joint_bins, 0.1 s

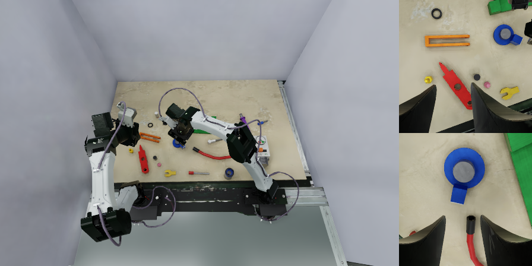R joints 54 131 115 -56 -6 -5, 280 91 74, 9 31 -95, 86 -51 -8, 44. L joints 13 52 56 -52 23 24, 238 304 214, 68 -25 -69, -34 -94 0, 45. Camera -163 8 966, 48 0 -88, -1 -100 -1

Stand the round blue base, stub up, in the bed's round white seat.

130 129 126 131 130 133 129 128 128 128 128 128 128 130
